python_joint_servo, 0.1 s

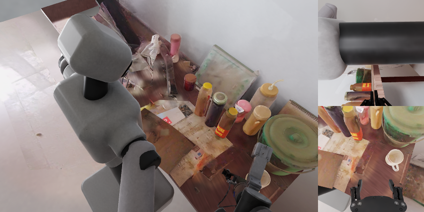R joints -71 48 90 -126 36 62 66, 255 -427 222, 50 24 -83, 36 -93 -4, 70. L joints -34 64 128 -96 62 15 66, 95 97 7, 28 -96 0, -1 0 -100, 2. Camera -93 -424 937, 36 46 -81, 79 -61 0
right.servo_j([-1.232, 0.835, 1.563, -2.201, 0.629, 1.082, 1.152])
right.gripper.move(0.070)
left.servo_j([-0.592, 1.117, 2.239, -1.681, 1.080, 0.259, 1.144])
left.gripper.move(0.002)

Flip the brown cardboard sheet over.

left.servo_j([-0.562, 1.130, 2.192, -1.686, 1.099, 0.247, 1.134])
left.gripper.move(0.000)
